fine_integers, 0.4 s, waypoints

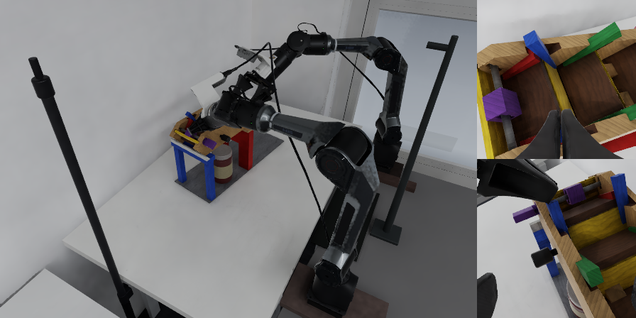R 386 29 296, 38 73 -57, 83 -54 -13, 88. L 433 144 274, 62 -50 -61, -44 -86 25, 0. Camera -27 787 775, 38 -68 -63, -87 -49 0
38647,2867,29554,-21317,-10719,-10169,8793,43300,14391,27378,24501,-4395,10844,0

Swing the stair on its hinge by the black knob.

38654,2865,29544,-21321,-10727,-10165,8798,43362,15675,29159,24498,-4413,10807,0
